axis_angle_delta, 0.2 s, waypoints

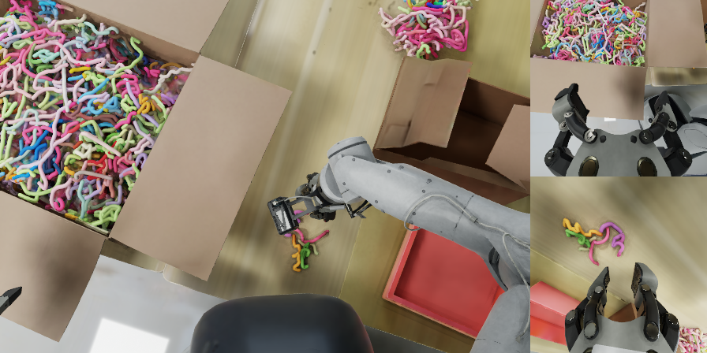R 392 -97 70, -8 25 -97, 94 34 1, 39. L 247 455 331, 75 -29 -60, -35 -94 2, 121. Camera 186 4 1259, 22 -1 -98, -2 -100 0

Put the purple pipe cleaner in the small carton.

right position: -0.2 0.0 -0.5; rotation: -0.52 0.72 0.46 0.9; gripper: 4.0
